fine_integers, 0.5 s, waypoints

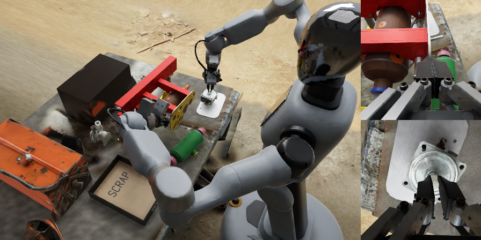R 473 -318 96, -4 6 -100, 90 43 0, 11. L 484 60 258, -6 -82 -57, -100 7 -1, 3. Camera 40 778 1189, 32 -58 -75, -87 -49 1
47342,-31773,9577,-16467,-26002,-530,1052,48395,6005,25755,15678,-16918,8285,288

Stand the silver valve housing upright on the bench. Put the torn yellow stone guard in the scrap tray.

48386,-32187,11847,-16480,-26015,-542,0,46000,6199,26659,15678,-16918,8285,0
